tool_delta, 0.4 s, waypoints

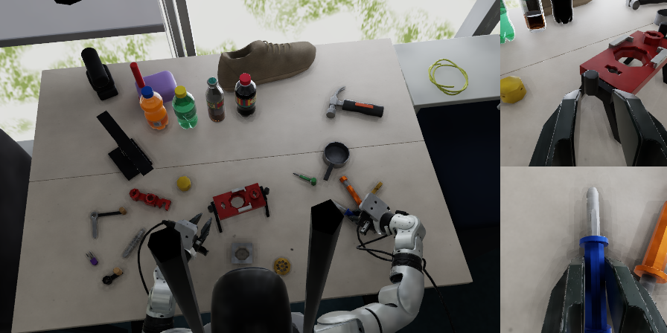R 271 1031 360, -57 70 43, 59 -1 80, 14. L -123 957 325, 43 25 87, 90 0 -44, 23. Camera 1047, -1 90 44, 100 1 0

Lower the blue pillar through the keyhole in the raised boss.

R571483492511497449486 L500500500500500500501
